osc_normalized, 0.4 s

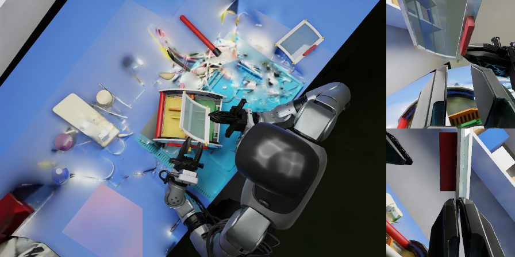R 210 -58 175, 77 48 42, -5 -61 79, 3. L 211 14 159, 17 -90 39, -92 -28 -26, 22. Camera 130 154 1206, 10 -15 -98, -84 -55 0

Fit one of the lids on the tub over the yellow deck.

[0.000, 0.000, 0.000, 0.000, 0.000, 0.000, 1.00, -0.004, -0.025, 0.004, -0.038, -0.073, -0.001, 0.43]
